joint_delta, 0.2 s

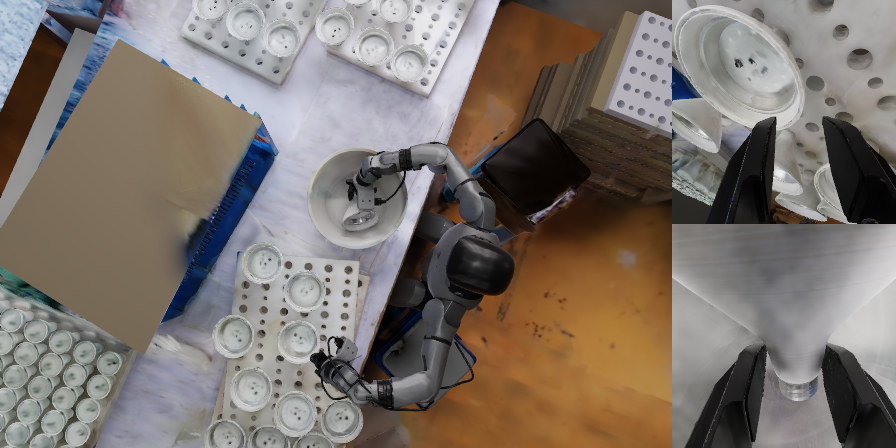R joints -53 -46 61 25 4 -7 57, 313 -104 30, 5 47 -88, 91 34 24, 32. L joints -37 112 -41 19 3 -44 -49, 261 372 197, 44 7 -90, -81 46 -36, 29. Camera 297 104 1504, 3 -8 -100, -94 -34 0

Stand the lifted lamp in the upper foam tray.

R493492497478507522512468 L497513500480480491504506
